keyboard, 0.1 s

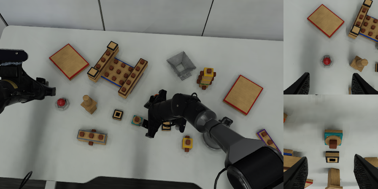R 13 866 304, -47 87 18, -28 4 -96, 57. L -284 673 324, 8 84 54, 99 -2 -12, 51. Camera 943, 0 92 40, 100 0 0

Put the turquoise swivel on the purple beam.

R> a2 f4 L> a8 f1 s13 i1 q1
